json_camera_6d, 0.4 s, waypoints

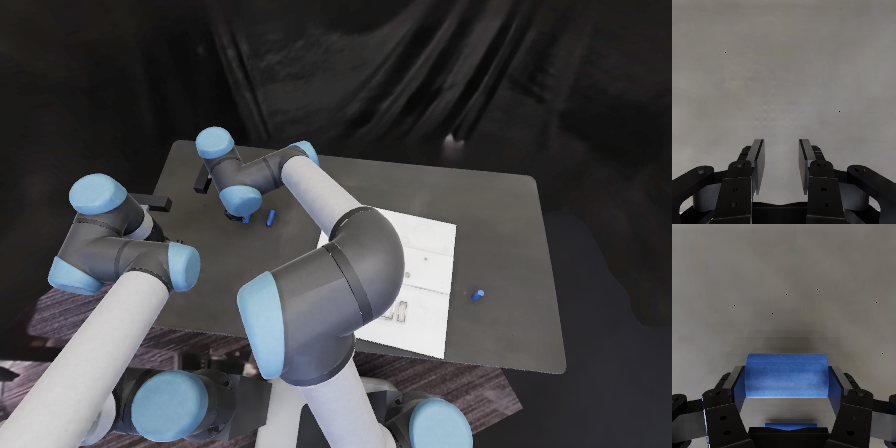R -264 -46 1013, -2 44 90, 17 -88 44, 54. L -410 76 859, -1 44 90, 100 9 -3, 25. Camera 951, 2 -44 -90
{"right": {"position": [-0.264, -0.046, 1.013], "rotation": [-0.985, -0.162, 0.062, 0.173, -0.881, 0.440], "gripper": 0.054}, "left": {"position": [-0.410, 0.076, 0.859], "rotation": [0.096, -0.891, 0.443, 0.995, 0.091, -0.033], "gripper": 0.025}}

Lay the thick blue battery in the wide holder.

{"right": {"position": [-0.149, -0.054, 0.977], "rotation": [-0.983, -0.173, 0.068, 0.186, -0.879, 0.439], "gripper": 0.014}, "left": {"position": [-0.410, 0.076, 0.859], "rotation": [0.094, -0.892, 0.443, 0.995, 0.089, -0.032], "gripper": 0.025}}
